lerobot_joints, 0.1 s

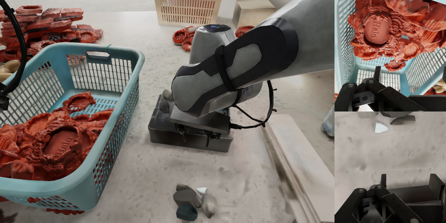R joints 39 5 -13 -134 4 138 42, 454 -76 143, -2 2 -100, 33 94 1, 65. L joints 3 -63 8 -160 5 125 4, 344 366 390, 47 1 -88, -2 100 0, 88. Camera -4 36 672, 75 -4 -66, -5 -100 0
{"right_j1.pos": 38.6, "right_j2.pos": 4.7, "right_j3.pos": -12.6, "right_j4.pos": -134.2, "right_j5.pos": 4.1, "right_j6.pos": 138.5, "right_j7.pos": 41.5, "right_grip.pos": 74, "left_j1.pos": 2.8, "left_j2.pos": -63.4, "left_j3.pos": 7.6, "left_j4.pos": -160.3, "left_j5.pos": 4.8, "left_j6.pos": 125.2, "left_j7.pos": 4.2, "left_grip.pos": 100}

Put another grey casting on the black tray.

{"right_j1.pos": 40.5, "right_j2.pos": -0.8, "right_j3.pos": -10.8, "right_j4.pos": -141.5, "right_j5.pos": -0.1, "right_j6.pos": 141.1, "right_j7.pos": 37.9, "right_grip.pos": 80, "left_j1.pos": 2.8, "left_j2.pos": -63.4, "left_j3.pos": 7.6, "left_j4.pos": -160.3, "left_j5.pos": 4.8, "left_j6.pos": 125.2, "left_j7.pos": 4.2, "left_grip.pos": 100}
